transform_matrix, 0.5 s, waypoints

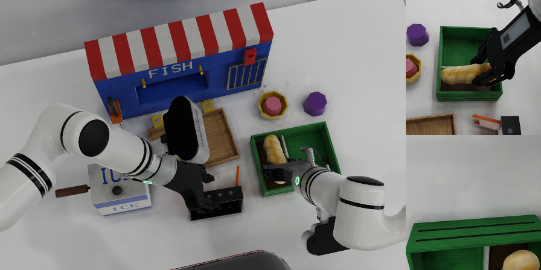R 340 -127 61, 45 9 -89, -2 100 9, 35. L 305 19 117, -15 -50 -86, -99 3 15, 43. Camera 99 70 1032, 32 -6 -95, -19 -98 0
right matrix: -0.892 -0.016 0.451 0.340 0.027 0.996 0.089 -0.127 -0.451 0.091 -0.888 0.061; gripper: 0.035
left matrix: 0.055 -0.988 -0.147 0.305 -0.867 0.026 -0.497 0.019 0.495 0.155 -0.855 0.117; gripper: 0.043

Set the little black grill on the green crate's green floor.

right matrix: -0.894 -0.019 0.448 0.341 0.023 0.996 0.089 -0.127 -0.448 0.090 -0.889 0.046; gripper: 0.024
left matrix: 0.056 -0.988 -0.145 0.305 -0.868 0.024 -0.497 0.019 0.494 0.154 -0.856 0.117
